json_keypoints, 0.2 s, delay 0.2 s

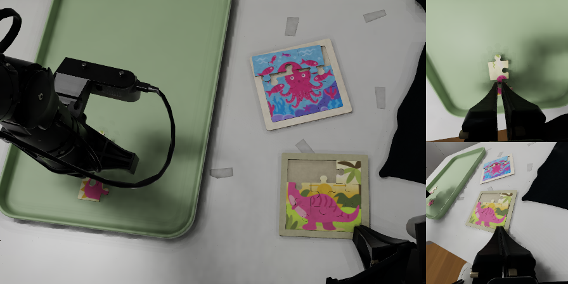R 155 -69 15, 66 46 -59, 29 -89 -36, 0. L 231 266 33, 3 2 -100, -22 -97 -2, 6. Camera 1 0 709, 36 15 -92, 6 -99 -14
{"right": {"points": [75.9, -124.0, 86.2, 152.4, -59.8, 18.9, 158.3, -77.5, 11.7]}, "left": {"points": [227.7, 263.7, 153.2, 228.1, 253.0, 33.0, 233.9, 278.6, 33.6]}}

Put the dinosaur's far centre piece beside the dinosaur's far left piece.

{"right": {"points": [75.7, -124.2, 86.1, 150.9, -61.4, 16.0, 156.7, -79.3, 9.1]}, "left": {"points": [226.4, 266.5, 140.0, 226.5, 258.0, 19.8, 230.4, 279.4, 20.3]}}
